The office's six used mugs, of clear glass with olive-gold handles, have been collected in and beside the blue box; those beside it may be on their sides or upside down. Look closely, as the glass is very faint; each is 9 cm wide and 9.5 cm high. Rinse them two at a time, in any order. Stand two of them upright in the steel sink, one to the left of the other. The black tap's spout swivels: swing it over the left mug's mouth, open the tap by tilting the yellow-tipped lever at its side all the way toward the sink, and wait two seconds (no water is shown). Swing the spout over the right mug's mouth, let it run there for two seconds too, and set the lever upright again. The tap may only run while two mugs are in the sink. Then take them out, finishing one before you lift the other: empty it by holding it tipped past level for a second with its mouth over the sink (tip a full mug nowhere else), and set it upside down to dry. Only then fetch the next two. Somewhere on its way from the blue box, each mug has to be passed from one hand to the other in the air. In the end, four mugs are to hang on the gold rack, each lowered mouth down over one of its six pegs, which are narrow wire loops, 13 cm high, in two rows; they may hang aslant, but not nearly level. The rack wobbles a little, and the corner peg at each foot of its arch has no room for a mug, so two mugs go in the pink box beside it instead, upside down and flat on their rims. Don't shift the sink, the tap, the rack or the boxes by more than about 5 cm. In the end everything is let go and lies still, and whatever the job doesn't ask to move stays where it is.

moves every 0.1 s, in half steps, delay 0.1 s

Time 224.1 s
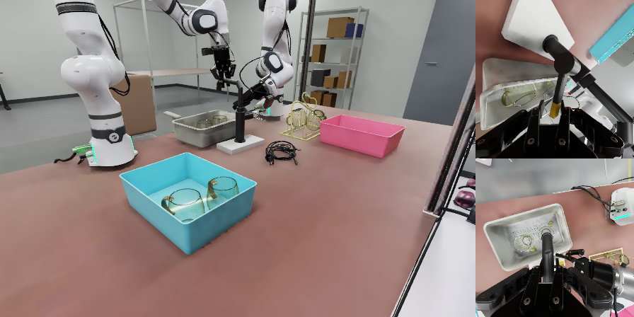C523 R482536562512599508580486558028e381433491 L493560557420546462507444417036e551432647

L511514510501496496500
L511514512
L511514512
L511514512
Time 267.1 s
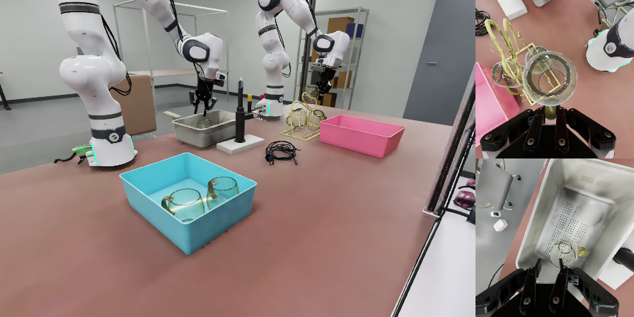C523 R451568548477597505595524479044e385434491 L617564620473596497475496597017e550430670

L493602504494496508490
L488598503495496505490
R499506502 L485588497495498505490
R495512503 L484580493497498505490
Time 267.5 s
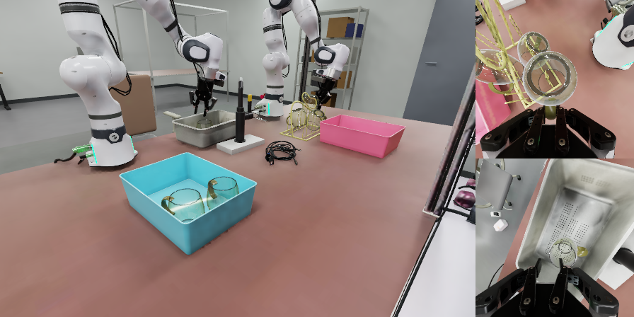C523 R451568548477597505595524479044e385434491 L618577621471596496475496597017e562429664

R489528507 L485566489
R485544508 L485556489
R483556508 L487538489495496503490
R481562508 L491522488494496501490
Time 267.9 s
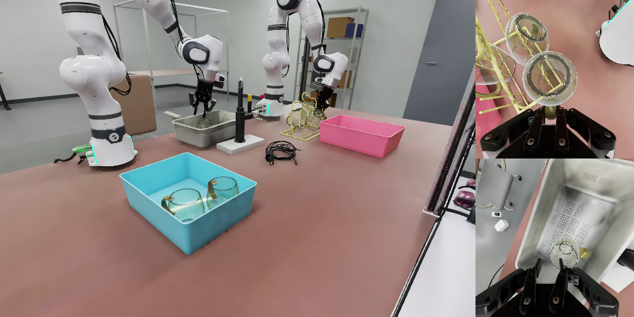C523 R450571549476597506595525479044e387434491 L617587621470595497475495597017e571431658

R485558506 L493508489494498501490
R488552503 L493500489
R493544504495500497500 L492498492494498501490
R493540504495500495500 L490500492494496501490
